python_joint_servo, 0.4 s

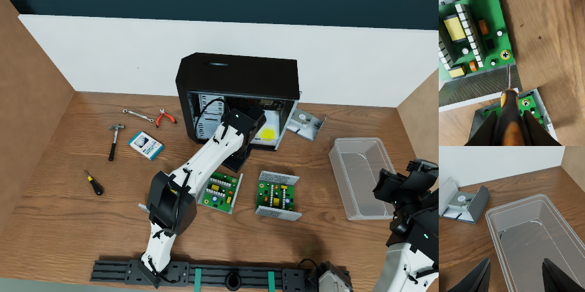R joints -41 55 52 -28 -23 -11, 274 -408 286, 85 -23 -47, -28 -96 -5, 39. L joints -36 120 116 -84 0 -95, 336 15 173, 4 -2 -100, 87 -49 4, 19. Camera 6 48 870, 50 3 -87, 6 -100 0
right.servo_j([-0.719, 0.954, 0.904, -0.494, -0.406, -0.186])
right.gripper.move(0.039)
left.servo_j([-0.626, 2.096, 2.026, -1.460, 0.002, -1.664])
left.gripper.move(0.019)

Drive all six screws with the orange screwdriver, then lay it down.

left.servo_j([-0.622, 2.118, 2.029, -1.462, 0.017, -1.668])
left.gripper.move(0.000)
